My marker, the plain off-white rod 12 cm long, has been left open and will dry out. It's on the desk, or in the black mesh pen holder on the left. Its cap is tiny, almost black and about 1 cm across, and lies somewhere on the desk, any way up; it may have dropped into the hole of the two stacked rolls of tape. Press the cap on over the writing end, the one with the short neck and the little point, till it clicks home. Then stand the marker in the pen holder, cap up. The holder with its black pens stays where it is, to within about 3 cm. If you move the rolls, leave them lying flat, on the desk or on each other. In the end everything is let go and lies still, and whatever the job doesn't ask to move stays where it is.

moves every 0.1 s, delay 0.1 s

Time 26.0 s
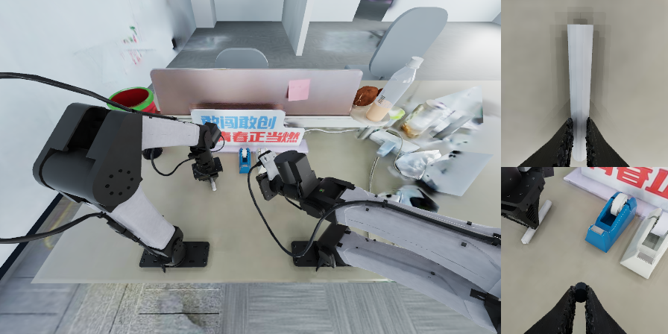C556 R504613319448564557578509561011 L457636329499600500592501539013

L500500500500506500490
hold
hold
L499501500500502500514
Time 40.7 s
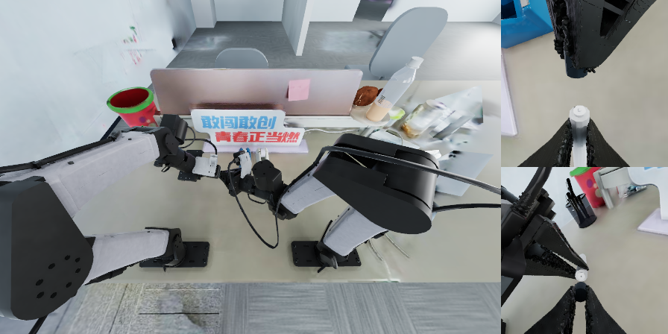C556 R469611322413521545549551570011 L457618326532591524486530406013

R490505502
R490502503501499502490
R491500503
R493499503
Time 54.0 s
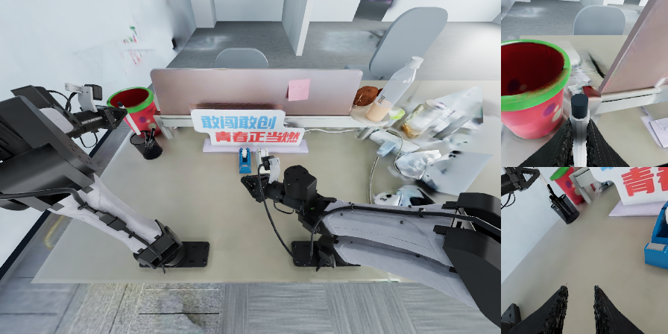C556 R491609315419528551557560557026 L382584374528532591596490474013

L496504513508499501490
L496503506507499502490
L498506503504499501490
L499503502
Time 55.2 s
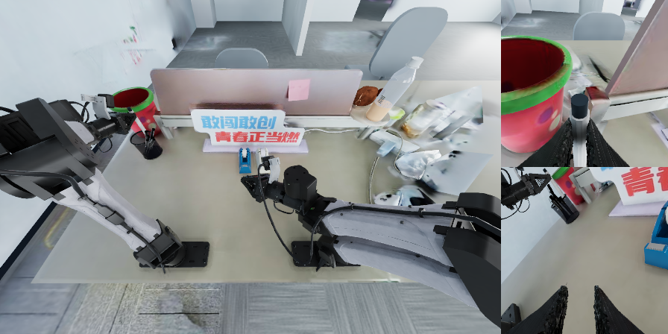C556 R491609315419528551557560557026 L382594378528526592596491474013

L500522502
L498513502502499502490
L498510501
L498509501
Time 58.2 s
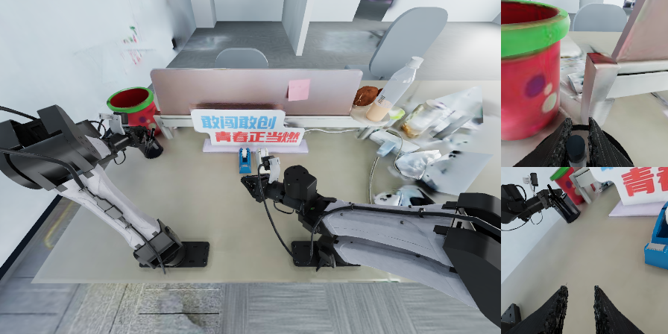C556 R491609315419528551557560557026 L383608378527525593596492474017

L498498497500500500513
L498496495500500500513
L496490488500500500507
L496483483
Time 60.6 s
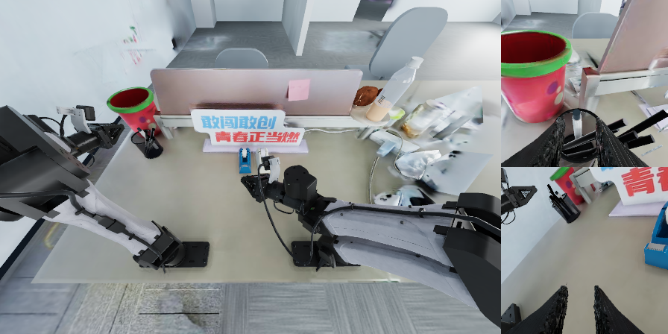C556 R491609315419528551557560557026 L378590360528525593596492473029

L499502500
L499502500
L499502500
L499502500
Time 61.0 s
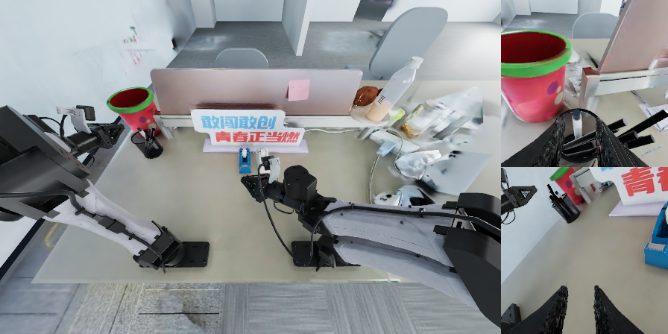C556 R491609315419528551557560557026 L378590360528525593596492473029

L499502500
hold
hold
hold
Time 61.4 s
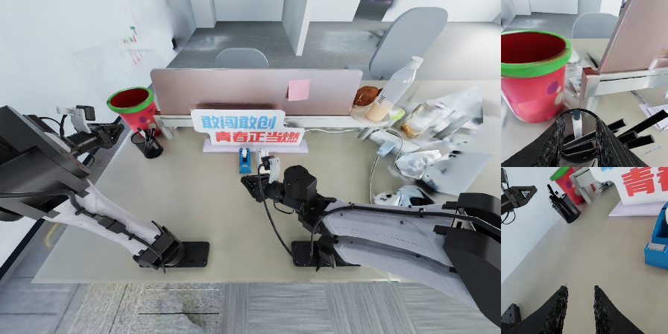C556 R491609315419528551557560557026 L378590360528525593596492473029

hold
hold
hold
hold
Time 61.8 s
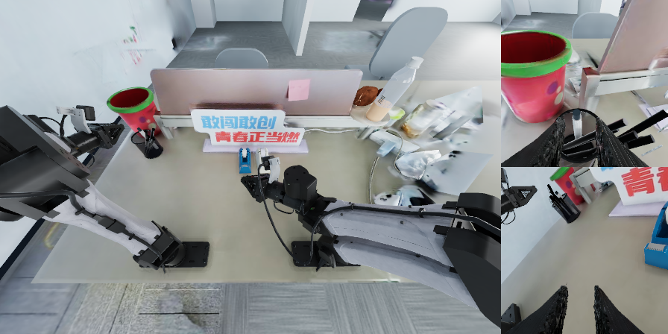C556 R491609315419528551557560557026 L378590360528525593596492473029

done
